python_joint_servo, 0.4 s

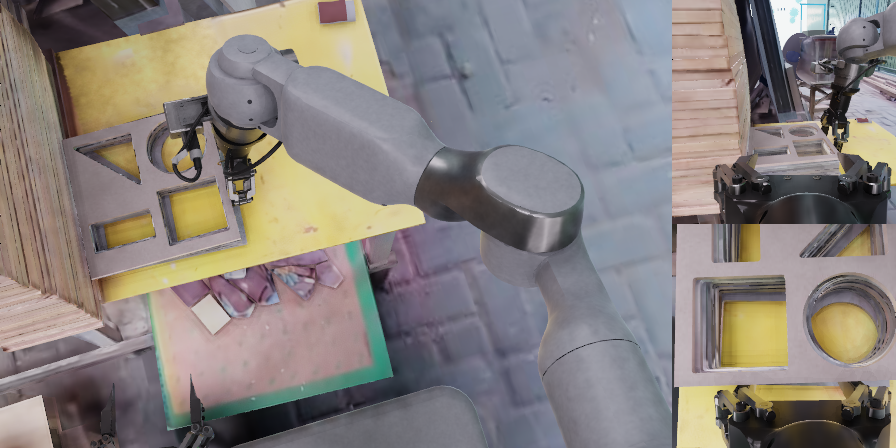R joints 4 86 -51 43 2 -34 -65, 580 51 12, -2 20 -98, 100 -2 -2, 88. L joints 126 -69 -30 -134 -11 -8 -6, 299 195 187, 95 -16 -26, -17 -99 1, 88. Camera 171 10 1204, 24 -7 -97, -29 -96 0
right.servo_j([0.065, 1.494, -0.898, 0.749, 0.041, -0.597, -1.130])
right.gripper.move(0.088)
left.servo_j([2.207, -1.204, -0.516, -2.342, -0.200, -0.147, -0.099])
left.gripper.move(0.088)

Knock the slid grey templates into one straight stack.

right.servo_j([0.070, 1.514, -0.907, 0.719, 0.038, -0.547, -1.140])
